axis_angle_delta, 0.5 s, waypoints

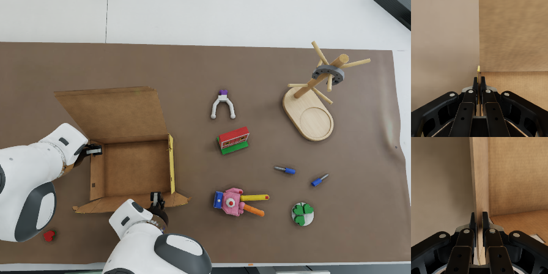R 352 120 76, 19 2 -98, 98 4 19, 9. L 529 344 84, 25 2 -97, 7 -100 0, 6. Camera 462 0 751, 15 -2 -99, 1 -100 2

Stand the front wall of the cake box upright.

right position: 2.0 0.5 0.8; rotation: -0.10 0.99 0.09 15.0; gripper: 0.0
left position: 0.0 -0.1 0.0; gripper: 0.0
